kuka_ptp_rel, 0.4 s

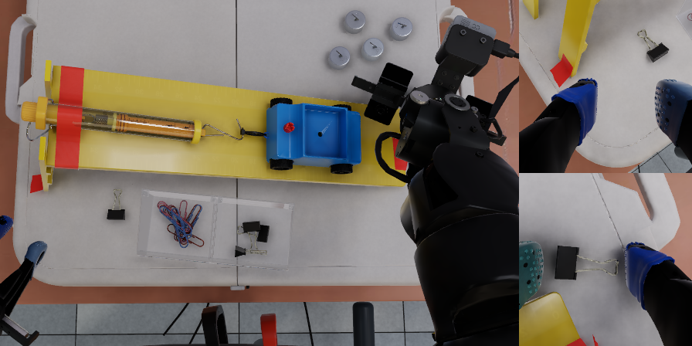R joints 44 9 -30 14 44 -17 -11, 393 -209 12, 45 -19 -87, -39 -92 0, 47. L joints 19 -46 10 89 -27 -24 -1, 222 217 94, 61 -41 -68, -56 -83 0, 37. Camera 204 -35 638, 16 3 -99, 1 -100 -2

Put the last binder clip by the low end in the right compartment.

R: PTP_REL {A1 0.60, A2 -0.55, A3 0.07, A4 -1.43, A5 -0.05, A6 0.03, A7 1.30}
R: GRIP(45.7)
L: GRIP(36.7)
